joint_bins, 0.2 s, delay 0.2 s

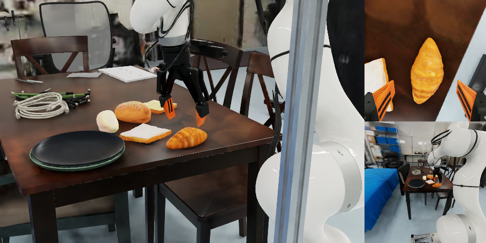R joints -1 -25 -79 -14 -50 77, 622 -68 80, 8 -19 -98, -93 -37 0, 107. Camera -499 533 508, 84 -44 -32, -46 -89 0

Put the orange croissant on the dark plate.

128 126 130 127 132 129 194
